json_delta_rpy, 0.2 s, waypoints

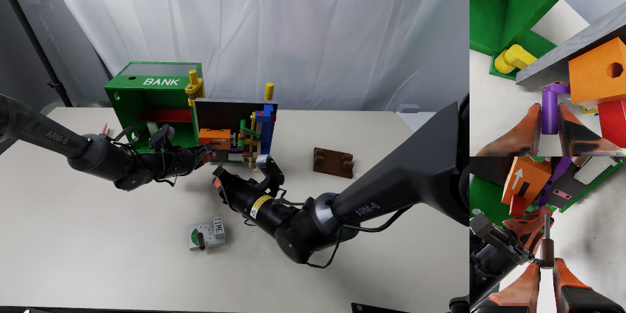R 295 18 97, 73 60 -34, -1 -48 -88, 13. L 396 73 70, 66 -52 -54, -6 -75 66, 13. Camera -14 -12 481, 72 0 -70, 0 -100 0

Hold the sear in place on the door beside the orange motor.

{"right": {"rotation": {"roll": 0.0, "pitch": 0.0, "yaw": -0.1}, "grip": 0.00}, "left": {"position": {"x": 1.0, "y": 1.0, "z": 1.1}, "rotation": {"roll": 0.0, "pitch": -0.1, "yaw": 0.1}, "grip": 0.00}}
